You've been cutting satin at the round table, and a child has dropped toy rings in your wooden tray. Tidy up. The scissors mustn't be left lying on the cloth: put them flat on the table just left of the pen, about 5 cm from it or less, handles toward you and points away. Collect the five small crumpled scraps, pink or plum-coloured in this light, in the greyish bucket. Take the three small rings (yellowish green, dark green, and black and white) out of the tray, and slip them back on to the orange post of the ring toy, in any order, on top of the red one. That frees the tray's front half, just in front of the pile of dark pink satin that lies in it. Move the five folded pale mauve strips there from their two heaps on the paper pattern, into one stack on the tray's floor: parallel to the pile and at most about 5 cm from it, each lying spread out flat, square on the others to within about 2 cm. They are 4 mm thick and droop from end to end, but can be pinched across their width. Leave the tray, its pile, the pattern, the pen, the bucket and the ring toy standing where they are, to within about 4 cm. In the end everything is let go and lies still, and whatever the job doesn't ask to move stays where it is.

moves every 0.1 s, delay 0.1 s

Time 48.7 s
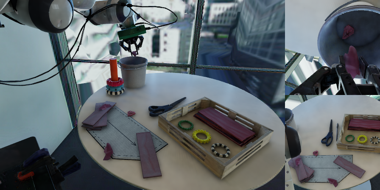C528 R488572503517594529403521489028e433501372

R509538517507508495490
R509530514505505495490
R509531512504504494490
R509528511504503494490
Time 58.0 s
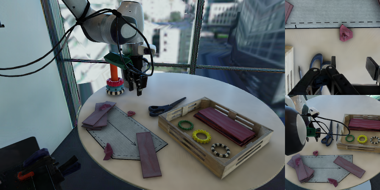C528 R491590423500600501435499576055e431461342

R494506494
R498505497
R501503499
R503501501
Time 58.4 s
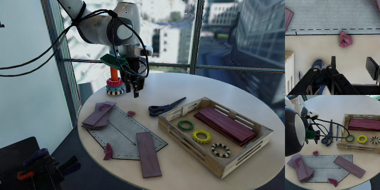C528 R489591421500600500434500575055e430460341

R503500502
R503500502
R502501503
R502501503
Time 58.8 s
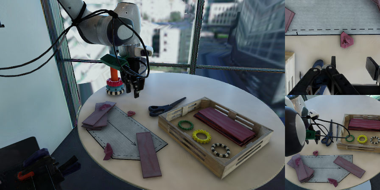C528 R489591421500600500434500576055e430460341

R502501503
R502501503
R502501503
R501501502
R501502502
R501502501
hold
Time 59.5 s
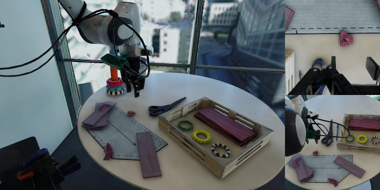C528 R490591421500600500434500576055e430460341

hold
hold
hold
hold
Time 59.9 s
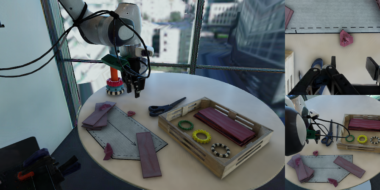C528 R490591422500600500434500576055e431461342

hold
R496506497
R494513495
R490527493500499500500
R488537492500498500500
R489534494
R492533495
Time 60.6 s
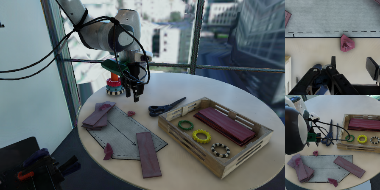C528 R488599420499600499434500575055e433463344

R494529497
R496526498
R496523498
R497519498
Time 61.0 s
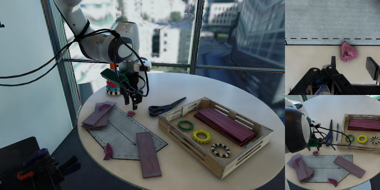C528 R487607419498600499433500574055e435466346

R498512499
R499510499
R499508499
R500509499
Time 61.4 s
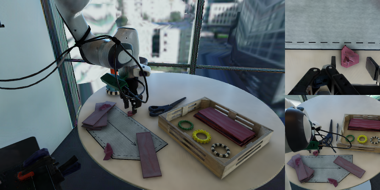C528 R486611419498600499433500574055e436468348

R500510499
R500511499
R500510500
R501507500
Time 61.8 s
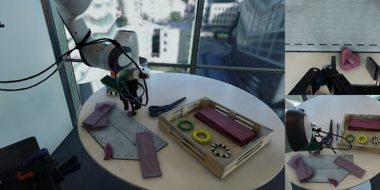C528 R486614419498600499433499574055e437469348

R501504500
R502501500
R502500500
R502500500
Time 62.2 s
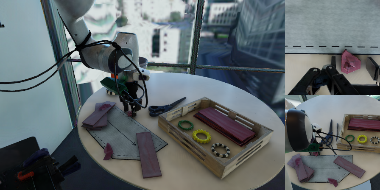C528 R486615419498600499433499574055e437470349

R502500500
R501500499500500498460
R500501499500500499460
R499501498500500499460
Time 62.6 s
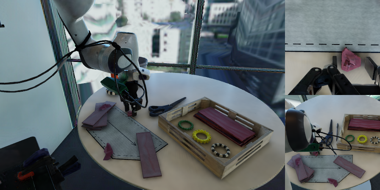C528 R486614419500600499433500574041e437470349

R499501498500500500460
R499501497500500500468
R499501497500500500468
R499501497500500500468
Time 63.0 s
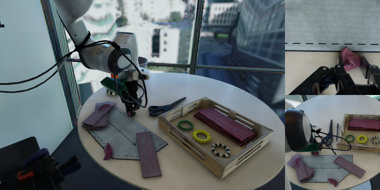C528 R487614420500600500433500574032e436470349

R499501497
R499501497
R499501497
R499501497
R499501497
R499500497
R499500497
R499501497
R499501497
R499500497
R499500497
R499501497
R499491497
R499481498500499500490
R499462502501496499490
R499444506502493499490
R498430517504487498490
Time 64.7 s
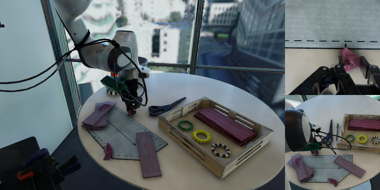C528 R488610421502600502432500573032e435467348

R495424525504483497490
R494427536504480497490
R495434543504479497490
R498448546503480497490
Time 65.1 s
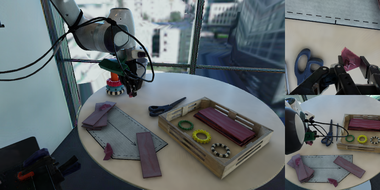C528 R487590432507599509422500562032e430461343

R501459546502482497490
R502468545501483497490
R502479533500487499490
R503483536500488499490
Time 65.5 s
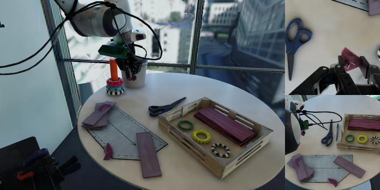C528 R487579444511598515414502551032e428460343

R504484539500487498490
R505483546500486498490
R504486538500488499490
R504486541500488499490
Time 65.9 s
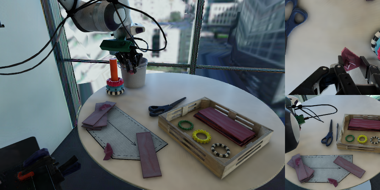C528 R487574454513598518410504543032e428462346

R505487543500487498490
R506485549500486497490
R505488540500489498490
R505489542500488498490
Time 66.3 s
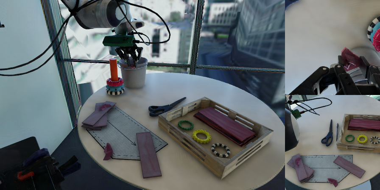C528 R487571465515596522406507534032e429466350

R506489544500487497490
R507487550500486496490
R506490540500489498490
R506491543500489497490
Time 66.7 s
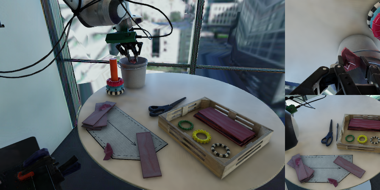C528 R487568476517595525404511525032e430471355

R507492545500488497490
R508492551500487496490
R507493541499489497490
R508497543500489497490
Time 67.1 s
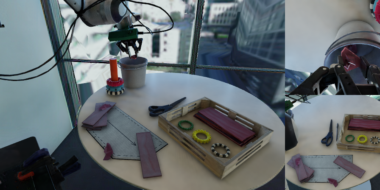C528 R488567488520594528403515516032e431478361

R509501545500488496490
R510502547500488496490
R509512546500489496490
R509521545500490496490
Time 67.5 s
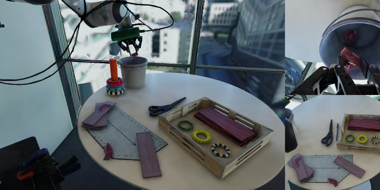C528 R487568499522593531402520507032e431489368

R510521534500492497490
R511529523500494498490
R513535513500495499490
R513530506500496499490
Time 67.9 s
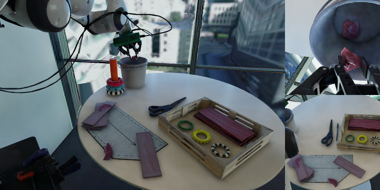C528 R487578507522592533403523502032e431503373

R512531505500497499490
R511530505
R510525505
R510522505
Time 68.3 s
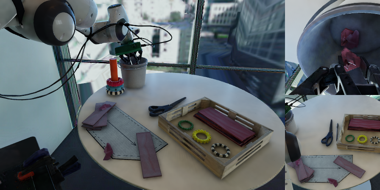C528 R487589507522592532403523501032e432510375

R510518505
R511514505
R511511504
R511505504
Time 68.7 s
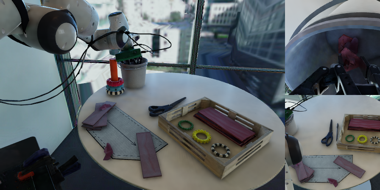C528 R487596507522592532403523501032e432516376

R510504504
R510503503
R510504503
R510505503
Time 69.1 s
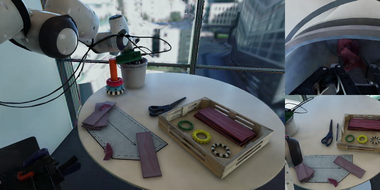C528 R487598507522592532403523501032e431519376

R510506503
R509504503
R509501502
R509498502
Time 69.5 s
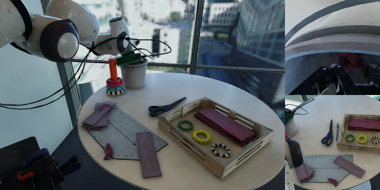C528 R488601507522592532403523501032e431521376

R509496502
R509495502
R509495502
R508496501
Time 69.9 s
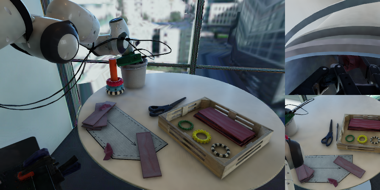C528 R488601508522592533403524500032e431522376

R506497500
R504499499
R501500498
R499500498
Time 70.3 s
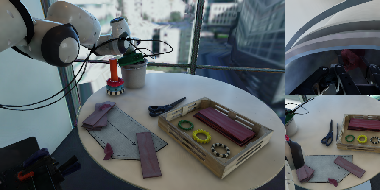C528 R490600508523591534403525499032e431524376

R498500498
R497500499
R498500499
R498500500
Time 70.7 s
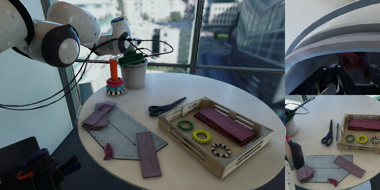C528 R490600508523592533403524500032e432524376

hold
hold
hold
hold
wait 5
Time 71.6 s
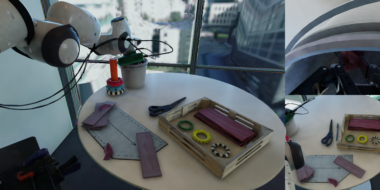C528 R490600508522592533403524500032e431524376

R500500499500500500514
R500500499500500500512
R500500499500500500512
R500500499500500500505
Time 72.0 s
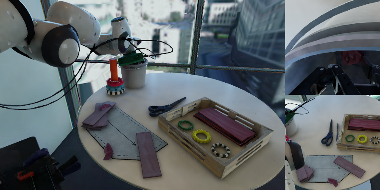C528 R490600508522592533403524500044e431524376

hold
hold
hold
hold
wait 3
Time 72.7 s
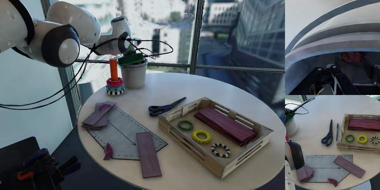C528 R490600508522592533403523500044e432524376

R500489500
R500479500
R500460500
R500446500
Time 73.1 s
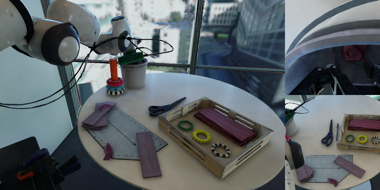C528 R490596508522592534403524500044e432520376

R499435497
R498430494498501502500
R496435484496504504509
R496441475495506506509
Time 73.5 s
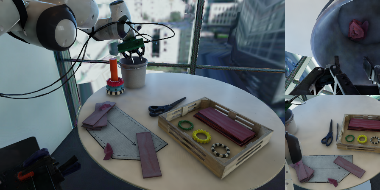C528 R491576509522591535403524501046e432509374

R496461462494508507507
R495478452494511508500
R495491449494511508500
R493502444494512509500
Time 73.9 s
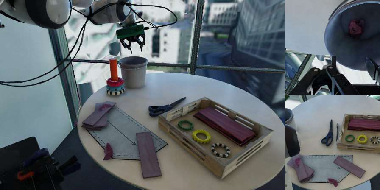C528 R491565500519593530402519505053e433495369

R492508444495513508500
R492511443496513508500
R493508458498511506500
R491509459498511505500
